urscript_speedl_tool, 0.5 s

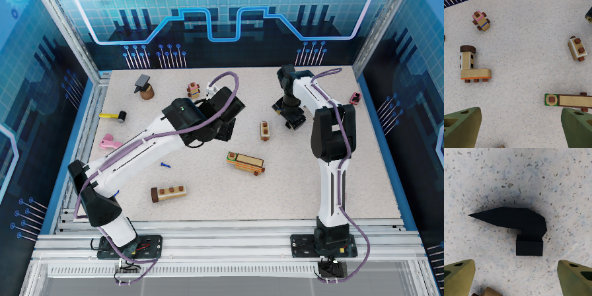R 235 888 630, 8 99 11, 60 4 -80, 69. L -37 649 455, 5 76 64, 96 13 -23, 66. Camera 933, -2 87 49, 100 2 0

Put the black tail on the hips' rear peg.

speedl(in_tool([-0.001, 0.001, 0.018, -0.01, 0.01, 0.02]), a=5) # right
rq_move(66) # right
speedl(in_tool([0.000, 0.000, 0.000, 0.00, 0.00, 0.00]), a=5) # left
rq_move(73) # left
